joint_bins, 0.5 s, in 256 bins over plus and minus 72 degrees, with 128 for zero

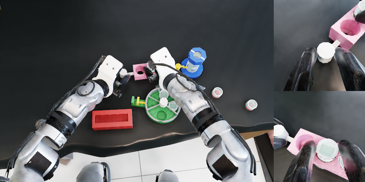R joints -55 -24 56 42 51 17 5, 420 -21 54, 66 49 -57, 60 -80 0, 27. L joints -38 23 -36 32 -35 22 -7, 396 65 33, 69 -42 -59, -52 -85 0, 22. Camera 91 -8 723, 35 3 -94, 9 -100 0

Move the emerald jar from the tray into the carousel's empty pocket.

159 105 114 43 152 152 58 0 128 128 128 128 128 128 128 0
